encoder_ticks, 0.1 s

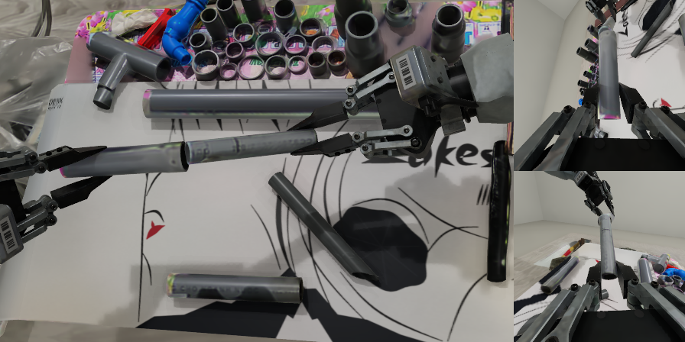R joints -7 44 -47 61 63 26 -65, 550 -85 114, 11 98 -15, 99 -9 12, 21. L joints -13 -32 61 -84 -21 -27 35, 574 100 154, 29 -82 -49, -69 18 -70, 26. Camera 276 -103 705, 40 10 -91, -25 -94 -22
1973,2553,1518,2744,2762,2340,1313,21,1896,1687,2738,1089,1813,1739,2444,26

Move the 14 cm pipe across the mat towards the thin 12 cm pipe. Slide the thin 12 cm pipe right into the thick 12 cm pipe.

1973,2561,1517,2741,2760,2337,1318,0,1896,1687,2738,1089,1813,1739,2444,0
